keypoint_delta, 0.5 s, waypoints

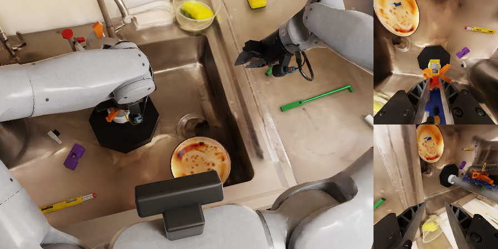R 144 824 572, -60 79 11, -79 -57 -21, 37. L -155 845 474, -16 95 28, -90 -3 -42, 18. Camera 1115, 0 90 44, 100 0 0

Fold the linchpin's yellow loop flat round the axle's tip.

R500500500496498499504503501 L519507459488479545476478541
